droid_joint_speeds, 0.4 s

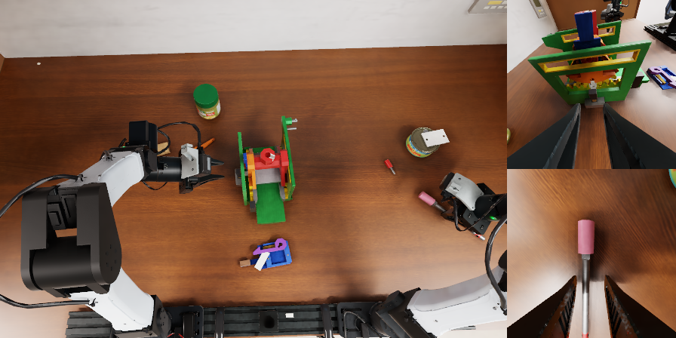R joints -50 110 65 -47 -16 -100, 241 -460 17, 20 20 -96, 76 -65 2, 38. L joints 2 109 58 -31 64 90, 336 113 87, 11 -90 -42, -99 -6 -13, 30. Camera 67 31 785, 36 0 -93, -2 -100 -1

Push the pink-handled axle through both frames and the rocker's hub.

[0.00, 0.00, -0.01, 0.01, 0.00, 0.00, 0.61, 0.00, 0.00, 0.00, 0.00, 0.00, 0.00, 0.69]
